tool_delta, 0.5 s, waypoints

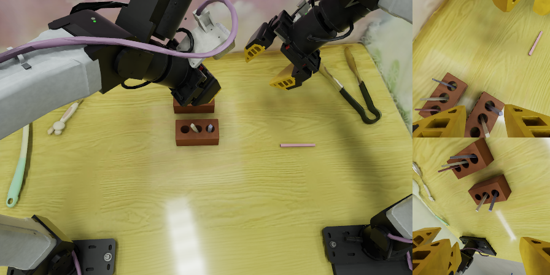R 113 429 348, -56 83 -3, 75 49 -44, 59. L 8 441 326, 56 76 32, 56 -7 -82, 32. Camera 634, 2 90 43, 100 -2 0

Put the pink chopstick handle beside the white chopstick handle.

R525582376476549444501 L520589620474512541501
